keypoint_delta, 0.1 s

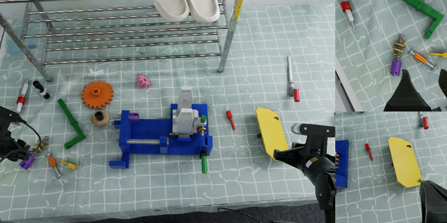R 321 689 225, 10 79 61, 99 -3 -13, 0. L -409 724 244, 2 95 32, 92 11 -38, 43. Camera 899, -1 90 43, 100 1 0

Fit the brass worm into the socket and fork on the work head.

R500500500500500500500500500 L461540503527495486520507495
